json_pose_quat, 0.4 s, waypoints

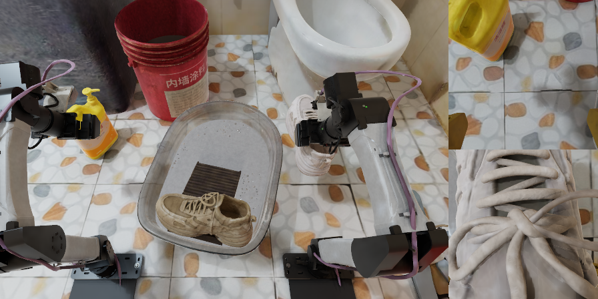R 277 -289 265, 43 1 -90, 2 -100 0, 76. L 277 355 306, 48 1 -87, 1 -100 0, 94. Camera -159 -40 856, 56 1 -83, 0 -100 -1
{"right": {"position": [0.277, -0.289, 0.265], "rotation": [0.001, -0.975, -0.009, -0.220], "gripper": 0.076}, "left": {"position": [0.277, 0.355, 0.306], "rotation": [0.003, -0.968, -0.004, -0.250], "gripper": 0.094}}

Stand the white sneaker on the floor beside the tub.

{"right": {"position": [0.325, -0.344, 0.195], "rotation": [-0.011, -0.953, -0.008, -0.304], "gripper": 0.036}}
